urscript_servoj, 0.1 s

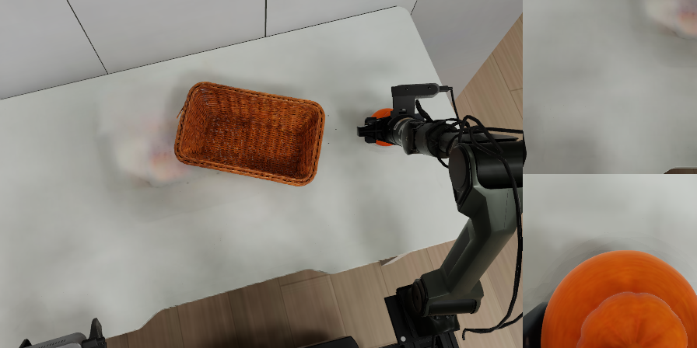R joints -11 110 -44 2 -4 -2, 379 -388 36, 51 -12 -85, -23 -97 0, 76. L joints 0 1 -27 0 66 0, 109 302 251, 79 -3 -62, -1 -100 3, 100. Camera 23 12 1013, 31 -9 -95, -28 -96 0
servoj([-0.1893, 1.9182, -0.7639, 0.0349, -0.0764, -0.0321]) # right
rq_move(61) # right
servoj([-0.0016, 0.0154, -0.4659, 0.0045, 1.1503, -0.0082]) # left
rq_move(0) # left

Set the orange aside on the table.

servoj([-0.1921, 1.9288, -0.7830, 0.1268, -0.0816, -0.1153]) # right
rq_move(76) # right
